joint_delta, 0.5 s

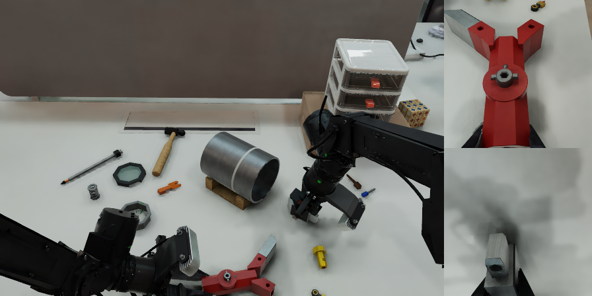R joints 14 129 105 -53 -10 139, 467 -165 23, 16 21 -96, -81 59 0, 18. L joints -24 107 40 22 46 38, 292 34 20, 14 -86 -49, -99 -16 0, 32. Camera -43 1 606, 77 0 -63, 0 -100 0

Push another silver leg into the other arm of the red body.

R524420468423522340482 L500500500496495503468
